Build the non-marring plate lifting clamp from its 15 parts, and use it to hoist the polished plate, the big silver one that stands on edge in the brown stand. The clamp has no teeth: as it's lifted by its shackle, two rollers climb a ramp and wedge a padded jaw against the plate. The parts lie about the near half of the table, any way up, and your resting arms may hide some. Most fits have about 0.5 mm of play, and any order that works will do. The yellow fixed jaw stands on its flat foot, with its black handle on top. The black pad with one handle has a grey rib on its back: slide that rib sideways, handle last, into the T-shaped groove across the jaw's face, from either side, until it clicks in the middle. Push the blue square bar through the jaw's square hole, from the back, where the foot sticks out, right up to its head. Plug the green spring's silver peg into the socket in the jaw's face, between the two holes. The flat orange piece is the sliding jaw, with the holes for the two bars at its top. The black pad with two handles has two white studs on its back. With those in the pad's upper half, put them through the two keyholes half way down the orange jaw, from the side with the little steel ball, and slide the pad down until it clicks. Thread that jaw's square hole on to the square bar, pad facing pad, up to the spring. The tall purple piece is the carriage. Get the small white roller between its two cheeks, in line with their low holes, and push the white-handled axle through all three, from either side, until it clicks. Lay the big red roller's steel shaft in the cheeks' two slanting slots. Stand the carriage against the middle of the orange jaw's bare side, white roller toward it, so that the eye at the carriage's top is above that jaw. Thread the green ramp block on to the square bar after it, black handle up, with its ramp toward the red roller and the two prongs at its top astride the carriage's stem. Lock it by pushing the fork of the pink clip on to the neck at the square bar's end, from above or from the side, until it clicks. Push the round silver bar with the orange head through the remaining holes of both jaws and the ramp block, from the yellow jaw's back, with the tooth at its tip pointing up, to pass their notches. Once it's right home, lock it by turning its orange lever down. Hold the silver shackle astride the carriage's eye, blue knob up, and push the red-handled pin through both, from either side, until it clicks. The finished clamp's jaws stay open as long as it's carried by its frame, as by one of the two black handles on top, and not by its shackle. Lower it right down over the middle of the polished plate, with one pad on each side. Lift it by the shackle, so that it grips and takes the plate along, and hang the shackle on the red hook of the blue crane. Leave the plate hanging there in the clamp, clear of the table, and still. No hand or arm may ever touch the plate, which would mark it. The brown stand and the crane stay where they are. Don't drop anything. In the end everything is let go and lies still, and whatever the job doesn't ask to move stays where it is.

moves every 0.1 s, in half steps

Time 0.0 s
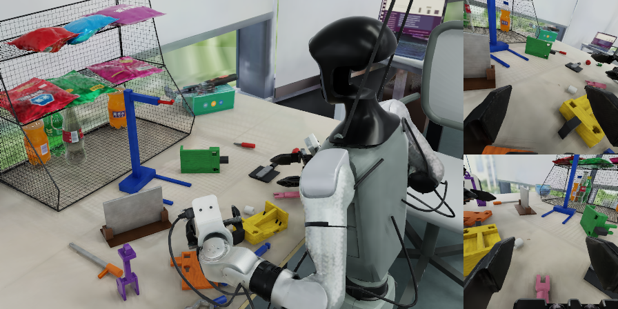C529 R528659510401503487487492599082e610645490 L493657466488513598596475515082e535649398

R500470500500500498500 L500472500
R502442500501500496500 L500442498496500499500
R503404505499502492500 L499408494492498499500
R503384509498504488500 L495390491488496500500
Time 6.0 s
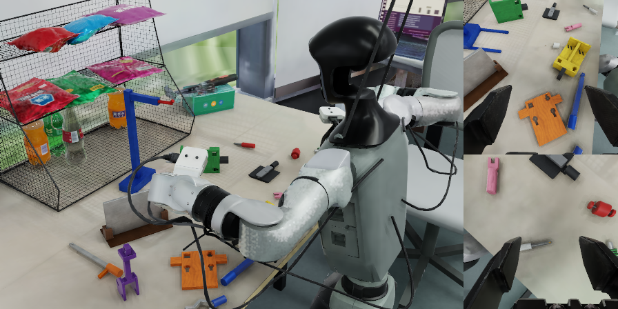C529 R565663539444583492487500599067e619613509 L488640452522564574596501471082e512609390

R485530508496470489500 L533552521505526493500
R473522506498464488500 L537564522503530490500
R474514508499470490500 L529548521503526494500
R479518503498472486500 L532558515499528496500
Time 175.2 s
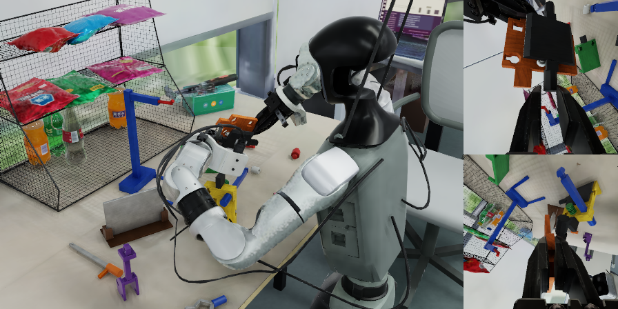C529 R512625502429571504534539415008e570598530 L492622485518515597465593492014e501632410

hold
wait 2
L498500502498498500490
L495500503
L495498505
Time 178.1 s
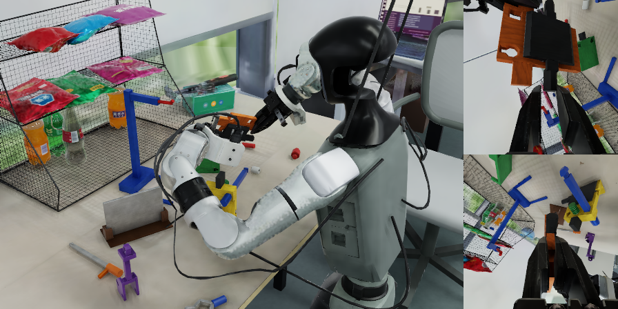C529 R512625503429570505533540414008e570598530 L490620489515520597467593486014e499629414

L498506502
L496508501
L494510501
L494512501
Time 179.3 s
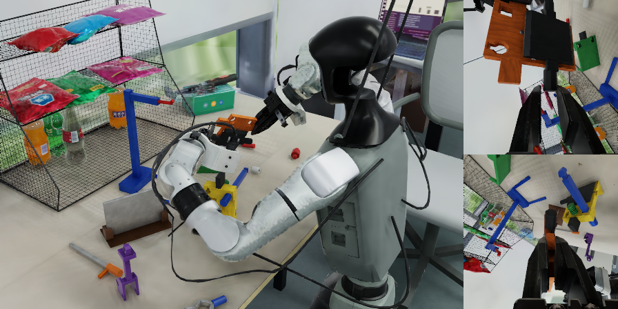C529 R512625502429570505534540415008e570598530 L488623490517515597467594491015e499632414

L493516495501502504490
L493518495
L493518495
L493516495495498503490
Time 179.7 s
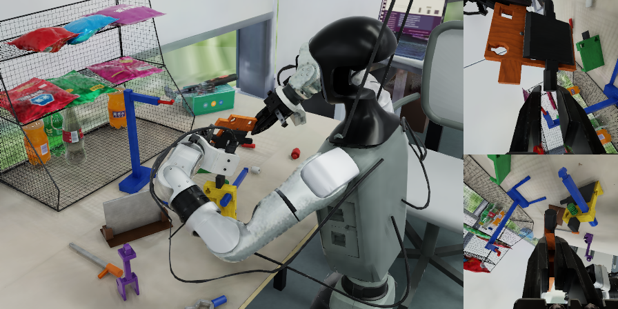C529 R512625502429570505534540415008e570598530 L488623489519512597466594495014e500632415

L497510495494498501490
L501504494494496501490
L501504494494496501490
L501500494494496501490
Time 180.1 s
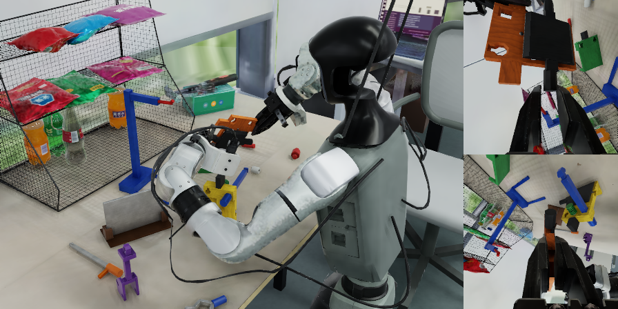C529 R512626502429571504534539415008e570598530 L488624489518514597465594493014e500632414

L503496494
L503496494
L503498496
L505500497
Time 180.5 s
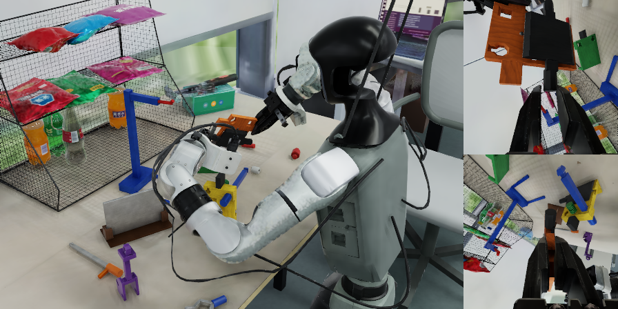C529 R512625502429570504534539414008e570598530 L488623489516515597465593491014e500632414

L503502496
L503502496
L503502496
L502502498
L502500498
L502500498500502500514
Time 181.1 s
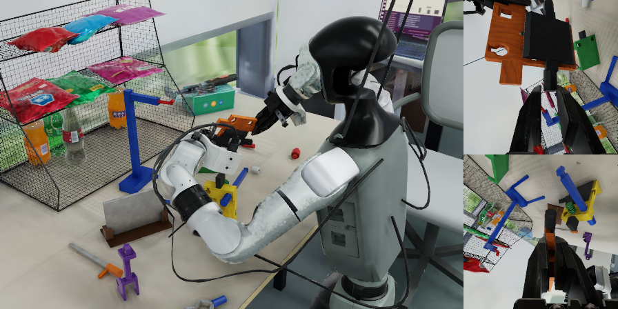C529 R512625502429570503534539415008e570598530 L489623488516516597465593491015e500632413

L502500498500502500513
L502500498500502500510
L504500501
hold
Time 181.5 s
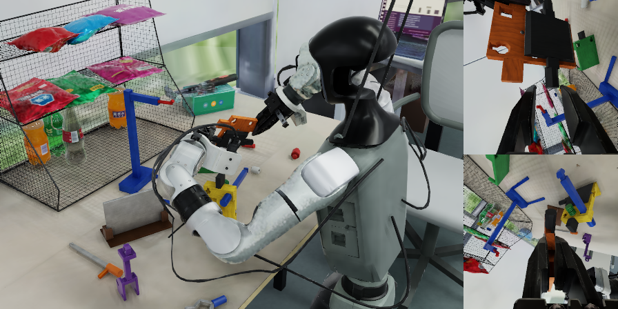C529 R513626502430571504535539415008e570598530 L488623488517516597465593491026e500631413

hold
L498494475
L493488450
L490490442495496491500
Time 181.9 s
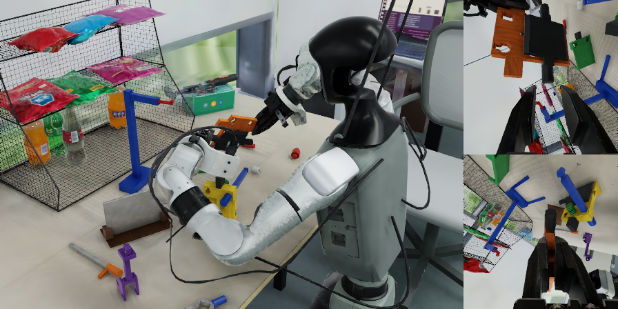C529 R512625502429571504534539415008e570598530 L488623483517517597466593489026e500630410

L492494448493494481500
L495506465486492470524
L495512477485490463524
R504492517500512488493 L496520485482488459513
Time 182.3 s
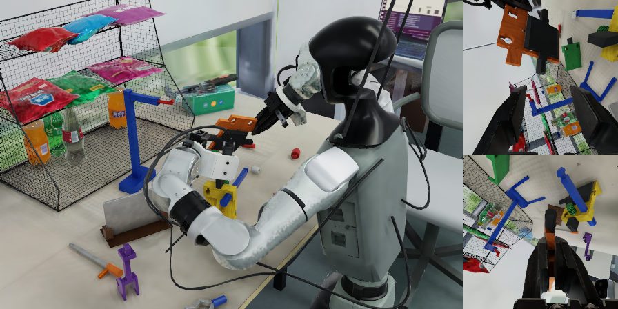C529 R512625502429571505534539414008e570597529 L486624477515522596482596480048e502626403

R507482535499524478493 L498520486480488459500
R512486542496532469493 L500520486480488459500
R514502541495534465493 L502522486480486459500
R513512534495534465493 L502522486482486459500
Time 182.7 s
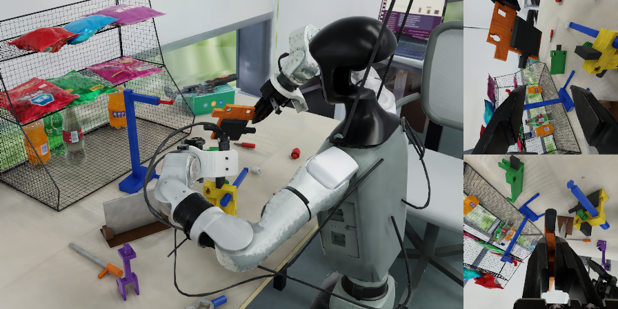C529 R513622509442580517523535409008e568590527 L487627474514530594508595469049e504623400

R513518532495534465493 L502520488482486459500
R517526533495536467493 L502518488482486459500
R519530533496538471493 L502520488482486457500
R524548530493540477493 L502520488484484457500
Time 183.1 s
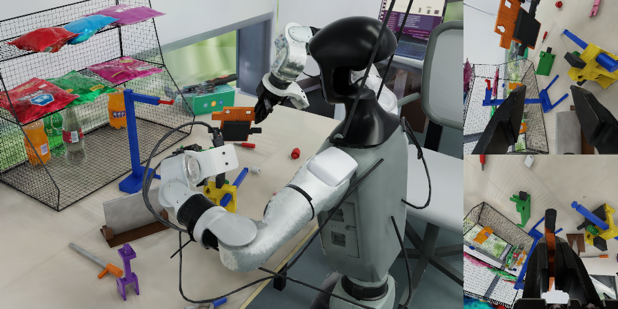C529 R516626516462589526508531405008e566586525 L487631472514536592533586461049e505620397

R524562526490540482493 L504520488484484457500
R522576515485538492493 L504520488484486459500
R517580507482536497493 L505520491486486459500
R506552499488522502493 L503514492490490472500
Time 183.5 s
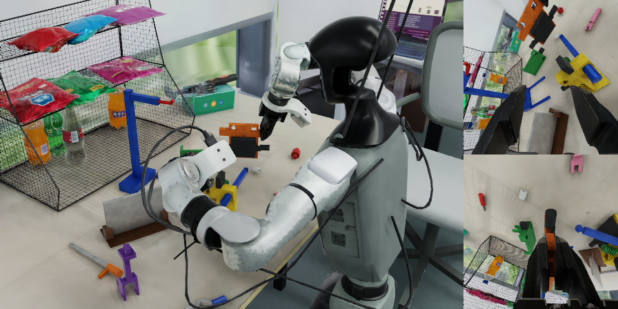C529 R520638519474593525488523403008e568591527 L488633471516540590554573458049e506619396

R497548491485522506493 L503516490488490472500
R496556487481526507493 L503516490487488468500
R493572481475530506493 L506522489484486459500
R486572474477528507493 L508524489486486459500
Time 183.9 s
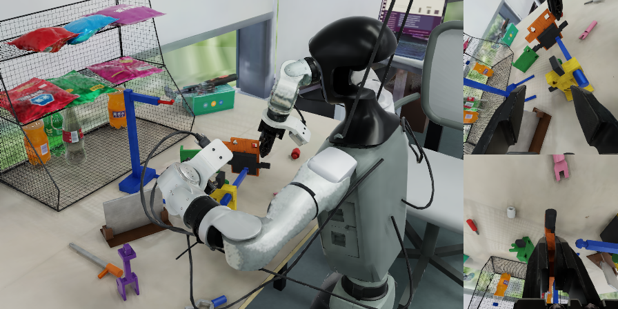C529 R520651517477596518469510405008e568597529 L489637469518543588572556458049e507617395

R487546480485518506493 L505518491490490472500
R484534473491510505493 L505520491488490472500
R481532465493504505493 L508522489487488468500
R487528468 L505518491489490476500
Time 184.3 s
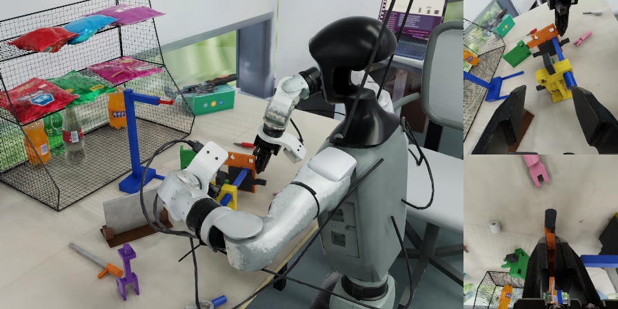C529 R518659512476596513462503408008e566601530 L490640468520545587583539460049e507617394

R492510485 L507522491488490474500
R495498493 L509526491486488470500
R499498492 L512534488483486463500
R499498492 L512534488483486465500
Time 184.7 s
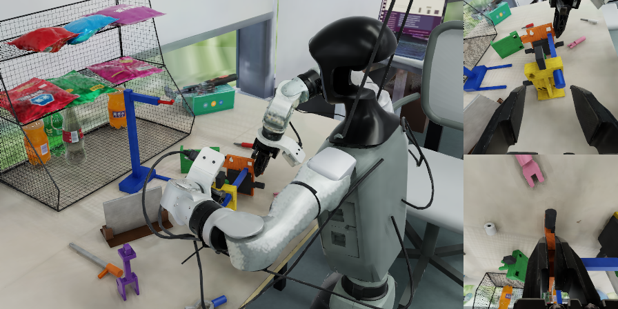C529 R517659512475596513461502408008e565602530 L492644467523547585591520464049e508616393

R499498492 L510528489486488474500
R499498496 L509522495489492482500
R499498496 L506520499492494489500
L506518501493494491500
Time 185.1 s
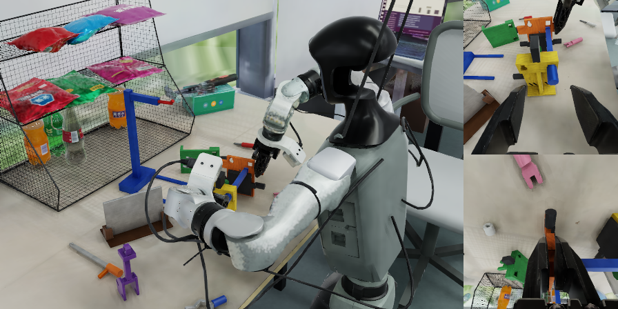C529 R518659511475596513462502408008e565602530 L494648466525550583594508468049e508617393

L508518503495496491500
L508518503495496491500
L508518503496496489500
L506512501495496493500
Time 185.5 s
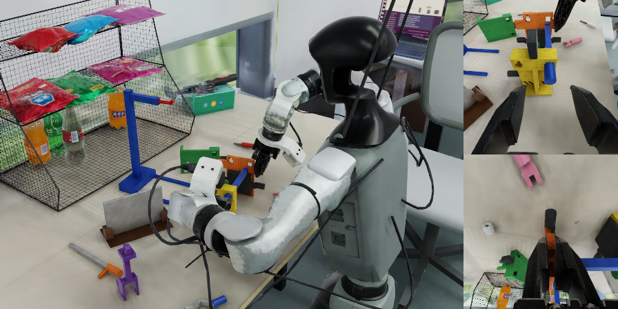C529 R517659511475596512462502408008e565602530 L495650467525550583595502470049e508618394

L502506500
hold
hold
hold
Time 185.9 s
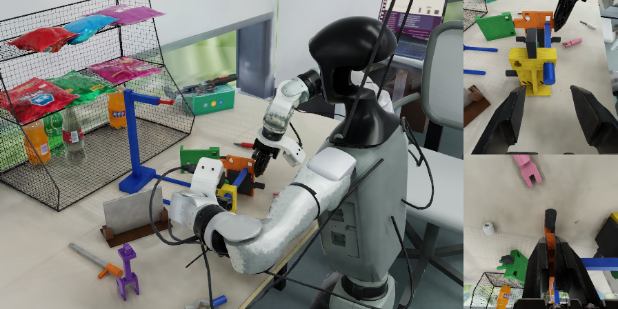C529 R517659511475596512462502407008e565602530 L496651467526550583595500470049e508618394

hold
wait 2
R500502500 L504512511500500502485
R498502498 L509520522498500502485
L512524526498502502491
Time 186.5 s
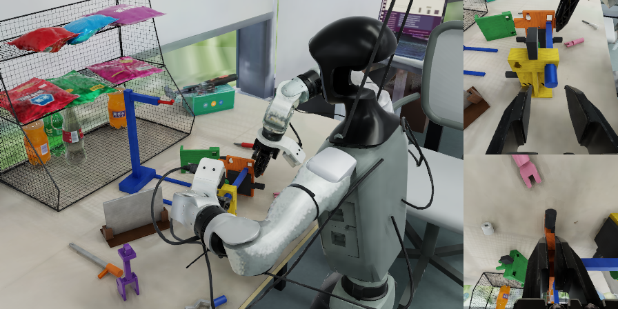C529 R517659510475596512463502407008e565602530 L496652470525550583596501471035e507620395

L510518516
R500502500 L508516513
R498502500 L508512515
R498504500 L510512518
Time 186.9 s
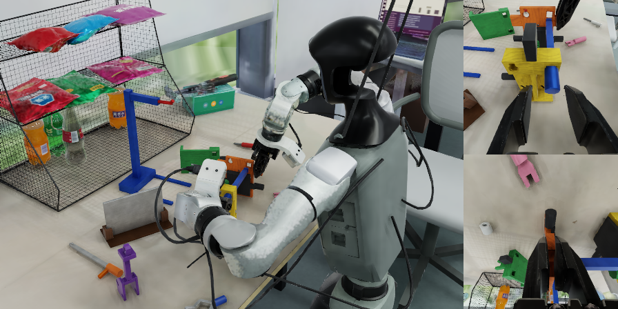C529 R517659510475596512463502407008e564602529 L497654472525551582596501470035e506623397

L508510511
R500504500 L508508511
R500504500 L508508513
R500504500 L508508513
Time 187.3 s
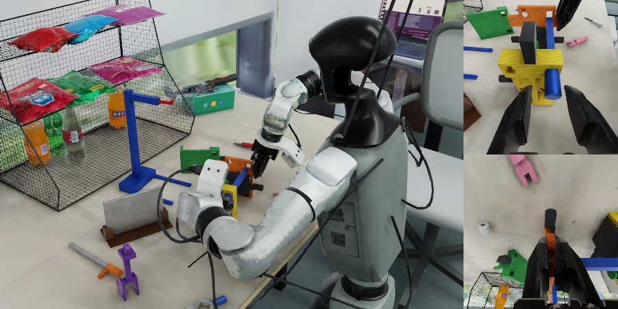C529 R517659510474596512463502407008e564603529 L498656474525551582596501471035e506624398

R500506498 L507506509500502500495
R500506498502502498493 L505502505500500500495
R500504500 L504500503500500500492
L504500503502502500495
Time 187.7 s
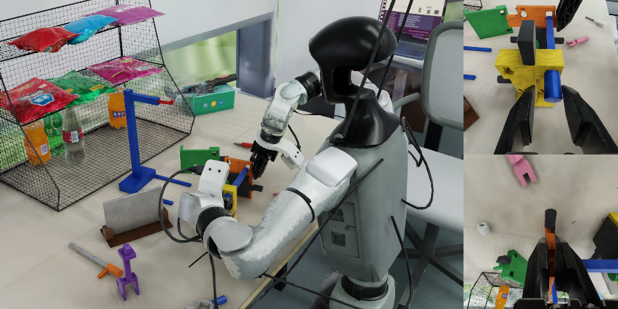C529 R516660509475596513462502407008e563603529 L498656475525552582596501471027e506625398

hold
hold
L504500501
L504500501
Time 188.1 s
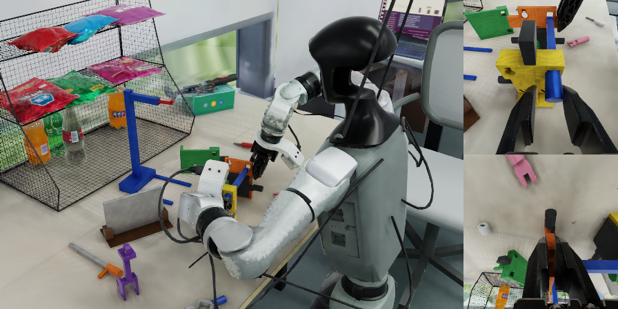C529 R516660510475596513462503407008e563603529 L498656475525551582596501471026e506625398

L504500501500500500495
L502500500500500500495
hold
hold
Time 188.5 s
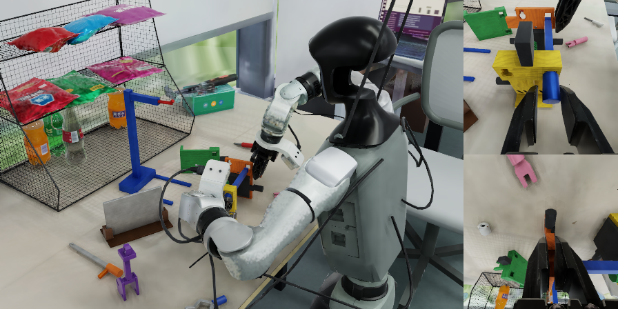C529 R516660510475596513462503408008e563603529 L499656475525551582595501470022e506625398

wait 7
L500500500500500500495
L500500500500500500495
hold
hold
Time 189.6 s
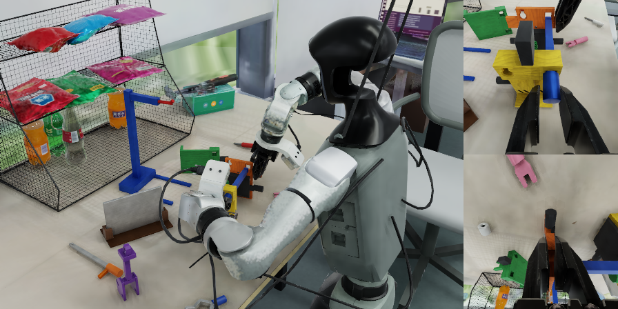C529 R516660510475596513462503408008e563603529 L499656475525551582595501470018e506625398

hold
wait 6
L500500500500500500483
L500500500500500500483
L500500500500500500484
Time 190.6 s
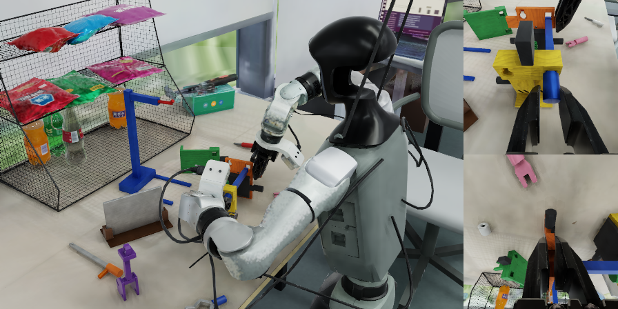C529 R516660510475596513462503407008e563603529 L499656475525551582595501470017e506625398

L500498500500500500484
L500500500500500500484
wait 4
R498500498
R497502493500498502493
R497502493
R497500493
R497500491
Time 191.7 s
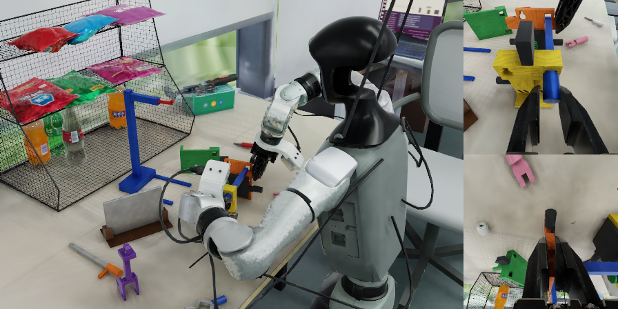C529 R516660509475596514462503407008e563604529 L499656475525551582595501470017e506625398

R498500490
R496500489
R496500489
R500500500500500500493
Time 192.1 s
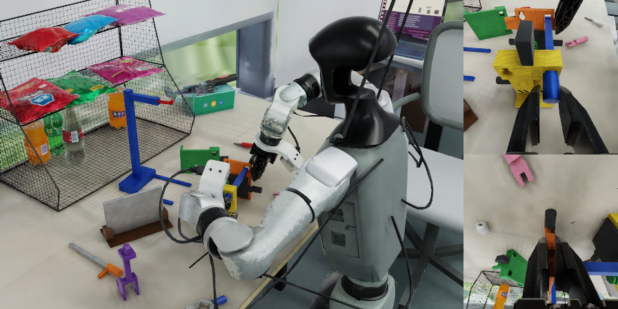C529 R516660508474596515462504408008e562604529 L499656475525551582595501470017e506625398

R500500500
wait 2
R500498498498498500493
R501498496494498497493
R501498494
R499498492
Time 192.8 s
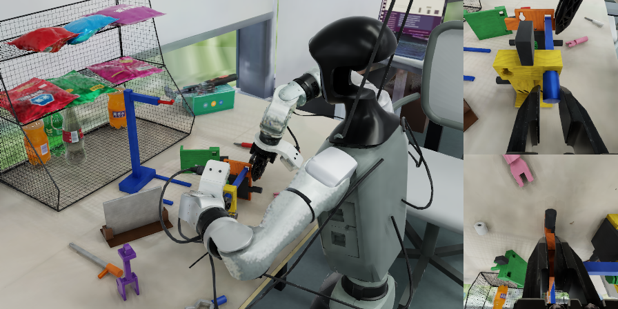C529 R516660508475596513463503407008e562604529 L499657475525551582595501470017e506625398

R498498490
R496498487
R496498485
R496498483
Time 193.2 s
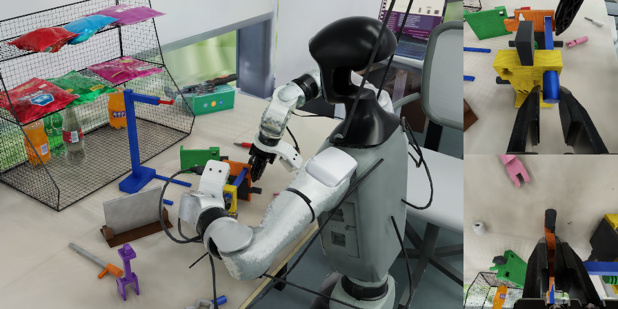C529 R515660507476596514462504407008e561604528 L499657475525551582595501470017e506625398

R494498483
R495498481
R495498479
R495498479
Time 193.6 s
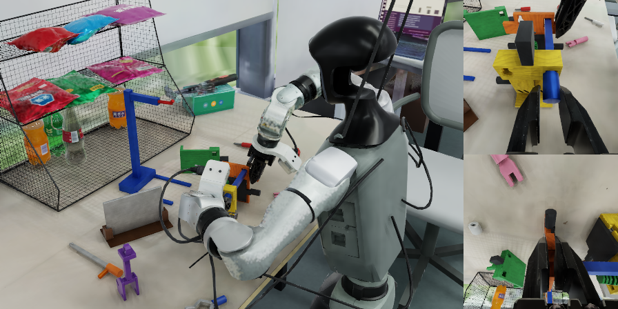C529 R514660505476596514462504407008e559604528 L499657475525551582595501470017e506625398

R495498481
R495498481
R495498481
R496498483
